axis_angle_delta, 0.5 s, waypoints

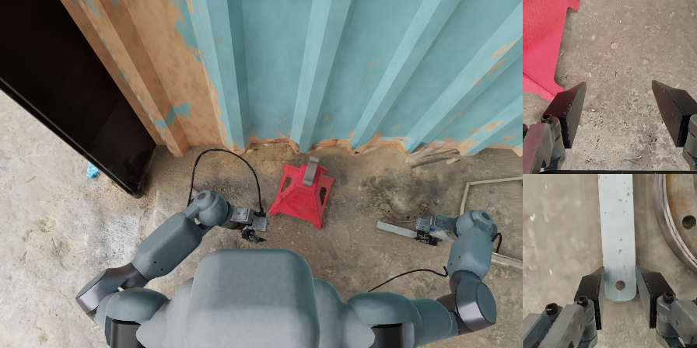R 292 -569 25, 7 24 -97, 96 -27 0, 27. L 274 -18 165, -8 -53 -84, -99 14 0, 55. Camera 46 -10 1537, 30 1 -95, 1 -100 0

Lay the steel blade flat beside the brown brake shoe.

right position: 0.0 -0.2 -0.1; rotation: -0.67 0.73 -0.13 0.1; gripper: 0.0
left position: 0.0 -0.1 0.0; rotation: -0.62 0.59 0.52 0.3; gripper: 5.6
